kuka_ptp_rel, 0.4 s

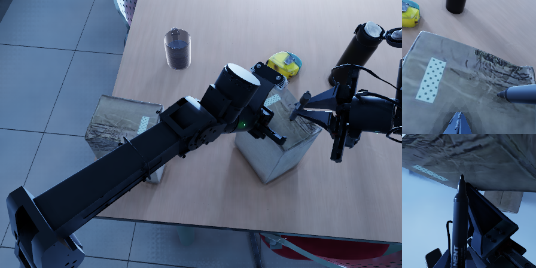R joints 2 106 106 -55 -57 113, 426 -138 279, 25 85 -47, -96 16 -23, 12. L joints -41 122 116 -32 8 -6, 443 -88 214, 50 -61 -62, -65 -73 20, 0. Camera 100 9 758, 46 6 -89, 15 -99 1

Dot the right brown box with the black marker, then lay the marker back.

R: PTP_REL {A1 -0.07, A2 0.54, A3 -1.50, A4 -0.67, A5 1.47, A6 0.36}
R: GRIP(0.0)
L: PTP_REL {A1 -0.04, A2 -0.15, A3 -0.37, A4 0.39, A5 0.11, A6 -0.18}
